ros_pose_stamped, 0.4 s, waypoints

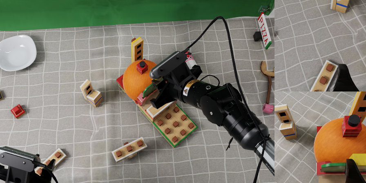R 425 -41 190, 57 42 -70, 59 -81 -1, 25. L 242 250 173, 66 -24 -71, -35 -94 -1, 34. Camera 94 41 929, 38 -3 -92, -7 -100 0
right_pose: {position: {x: 0.4245, y: -0.0414, z: 0.1903}, orientation: {x: -0.878, y: -0.285, z: -0.365, w: 0.123}}
right_gripper: {position: 0.0252}
left_pose: {position: {x: 0.2418, y: 0.2497, z: 0.1732}, orientation: {x: 0.910, y: -0.165, z: 0.375, w: 0.065}}
left_gripper: {position: 0.0336}

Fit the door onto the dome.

right_pose: {position: {x: 0.4251, y: -0.0413, z: 0.1712}, orientation: {x: -0.879, y: -0.284, z: -0.362, w: 0.121}}
right_gripper: {position: 0.0113}
left_pose: {position: {x: 0.2422, y: 0.2491, z: 0.1741}, orientation: {x: 0.911, y: -0.165, z: 0.372, w: 0.066}}
left_gripper: {position: 0.0326}
